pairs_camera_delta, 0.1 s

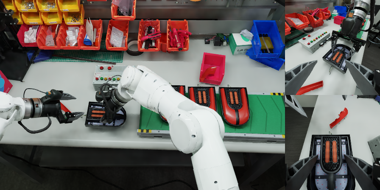R -168 82 1061, -54 46 70, 3 -82 56, 71. L -264 47 995, 70 0 71, 50 71 -50, 76. Camera 965, -4 -56 -83

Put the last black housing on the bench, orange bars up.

R: position x=+0 y=+0 z=+0 rotation rx=+0.0 ry=-0.1 rz=+0.0 grip=-27 | L: position x=+0 y=+0 z=+0 rotation rx=+0.1 ry=+0.0 rz=+0.1 grip=-1
